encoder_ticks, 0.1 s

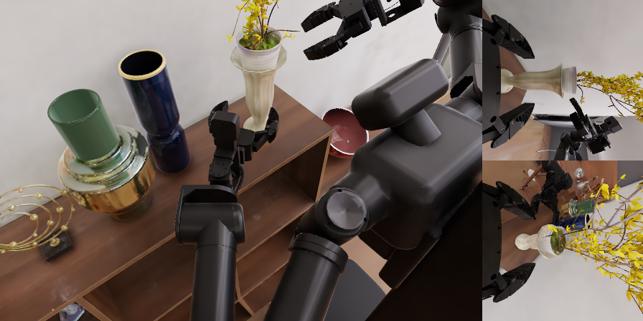R joints -107 -52 49 -121 -162 57 -60, 349 -13 676, 55 65 -52, 77 -64 0, 105. L joints 69 63 75 -155 87 7 -13, 348 141 574, 61 -79 0, -79 -61 0, 105. Camera -165 514 1142, 53 -34 -78, -60 -80 -5
835,1458,2606,668,205,2698,1363,105,2829,2768,2906,289,3034,2125,1895,105

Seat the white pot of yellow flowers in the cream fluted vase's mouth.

832,1429,2588,652,184,2700,1365,105,2829,2768,2906,289,3034,2125,1895,105
